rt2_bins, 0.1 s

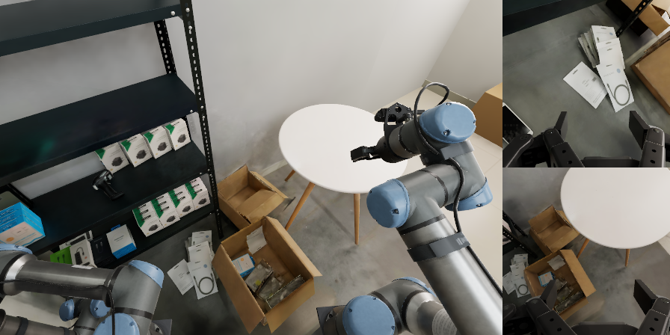R 376 -397 1207, 52 -1 -86, -2 -100 0, 88. L 318 589 383, 49 -40 -78, -19 -91 36, 72. Camera -114 -15 1759, 66 -4 -75, -7 -100 -1

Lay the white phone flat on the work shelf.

0 128 128 128 128 128 128 0 130 140 110 131 134 134 46
